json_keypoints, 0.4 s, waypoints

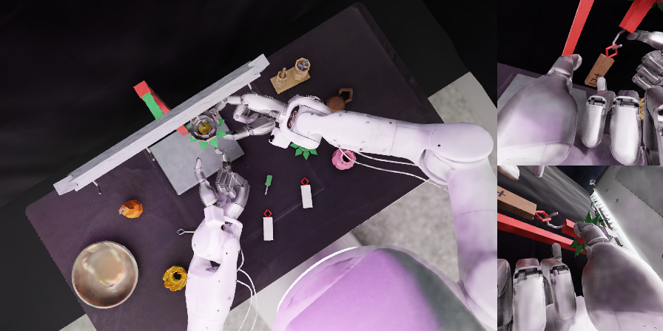R 540 -17 233, 6 100 0, -98 6 18, 36, tips -52 -72 197, -50 -118 197, -27 -77 97, -7 -80 91, 11 -88 81. L 508 49 170, 94 -16 30, -6 -94 -33, 42, tips -51 71 195, -51 122 196, -27 77 97, -6 80 92, 12 87 83. Camera 379 24 1045, 6 -5 -100, -58 -81 0
{"right": {"points": [532.1, -136.7, 232.7, 567.1, -18.7, 227.6, 512.2, -15.2, 237.9], "thumb": [-52.4, -71.6, 196.6], "index": [-49.9, -117.7, 197.4], "middle": [-27.1, -77.3, 96.5], "ring": [-6.6, -79.8, 90.9], "little": [11.0, -87.8, 80.8]}, "left": {"points": [395.6, 68.1, 133.1, 506.5, 19.6, 159.5, 510.0, 77.8, 179.6], "thumb": [-51.1, 70.5, 194.9], "index": [-51.1, 122.0, 195.8], "middle": [-27.2, 77.1, 97.1], "ring": [-6.5, 80.3, 92.2], "little": [12.0, 87.4, 83.2]}}

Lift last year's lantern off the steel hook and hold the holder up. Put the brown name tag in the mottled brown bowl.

{"right": {"points": [532.2, -136.7, 232.8, 567.2, -18.7, 227.6, 512.1, -15.2, 237.9]}, "left": {"points": [388.5, 25.4, 144.4, 504.6, -12.2, 165.9, 508.2, 49.2, 165.7]}}
